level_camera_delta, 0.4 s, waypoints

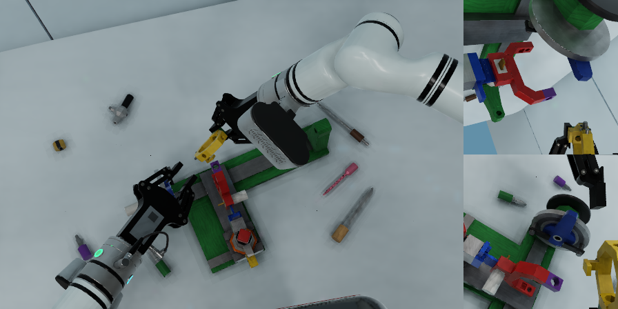R -16 873 287, -54 84 -5, -68 -40 62, 15. L -74 833 201, 50 32 81, -72 -37 59, 21. Camera 1063, 0 96 27, 100 0 0

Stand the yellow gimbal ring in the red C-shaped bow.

R544516489528461489485 L432504485503467464501
